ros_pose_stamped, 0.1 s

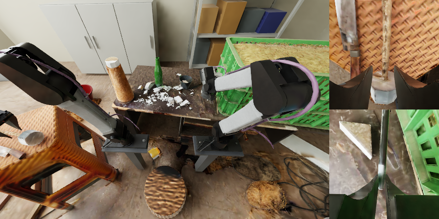R 293 -235 56, 64 -40 -65, -47 -88 7, 10. L -58 615 191, 4 35 -93, 99 -15 -1, 33. Camera -247 13 562, 65 4 -76, 4 -100 -2
right_pose: {position: {x: 0.2930, y: -0.2352, z: 0.0556}, orientation: {x: 0.886, y: -0.204, z: 0.394, w: 0.132}}
right_gripper: {position: 0.0102}
left_pose: {position: {x: -0.0579, y: 0.6145, z: 0.1908}, orientation: {x: -0.746, y: -0.641, z: -0.132, w: 0.123}}
left_gripper: {position: 0.0328}

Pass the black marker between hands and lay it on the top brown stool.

right_pose: {position: {x: 0.2843, y: -0.2005, z: 0.0995}, orientation: {x: 0.887, y: -0.192, z: 0.417, w: 0.049}}
right_gripper: {position: 0.0000}
left_pose: {position: {x: -0.0452, y: 0.6134, z: 0.2283}, orientation: {x: -0.762, y: -0.621, z: -0.141, w: 0.114}}
left_gripper: {position: 0.0343}
